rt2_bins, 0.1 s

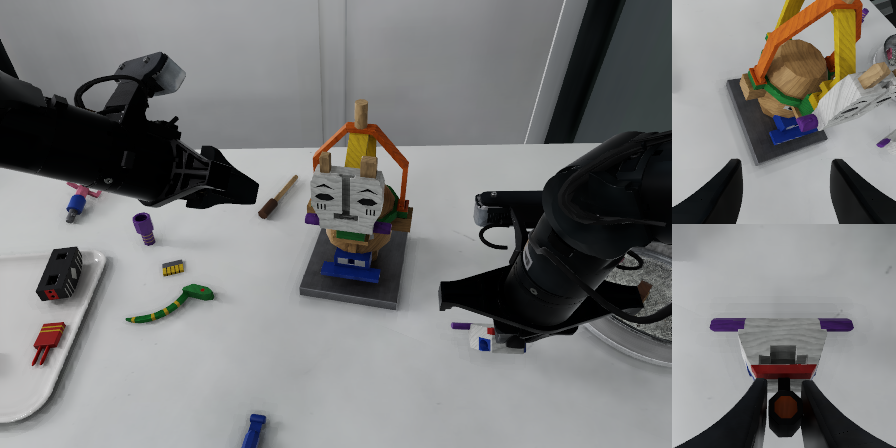R 280 -196 94, 26 -6 -96, -9 -100 3, 17. L 374 89 201, 47 -62 -63, -57 -76 33, 49. Camera -2 -21 470, 76 1 -65, 0 -100 -1

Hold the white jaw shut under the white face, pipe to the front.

0 126 128 125 128 133 125 255 128 128 128 128 128 128 127
